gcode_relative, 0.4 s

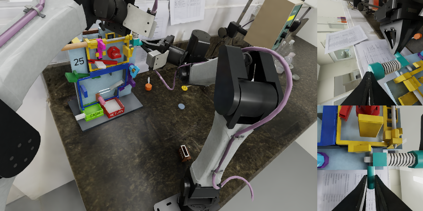R 472 -247 269, 73 68 -1, 1 0 100, 12. L 465 -199 366, 55 -74 -39, -25 31 -92, 0. Camera -34 6 597, 54 -41 -74, -41 -89 20

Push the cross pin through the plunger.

T1 G91 G1 X0.4 Y-0.5 Z0.0 A0.0 B0.1 C-0.2 S0.0
T2 G91 G1 X0.2 Y-0.5 Z-0.6 A0.1 B0.2 C0.0 S0.0
